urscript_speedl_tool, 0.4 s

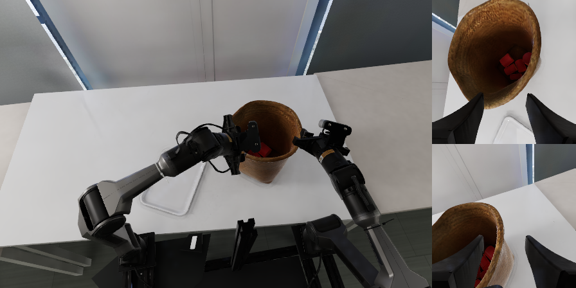R 282 678 449, -4 47 88, 96 25 -9, 56. L 59 669 408, 43 78 46, 12 45 -88, 55. Camera 972, -2 85 53, 100 2 0

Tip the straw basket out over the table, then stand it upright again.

speedl(in_tool([-0.006, -0.016, 0.010, 0.00, -0.08, 0.10]), a=5) # right
rq_move(115) # right
speedl(in_tool([0.051, 0.024, 0.037, -0.07, -0.03, 0.23]), a=5) # left
rq_move(115) # left
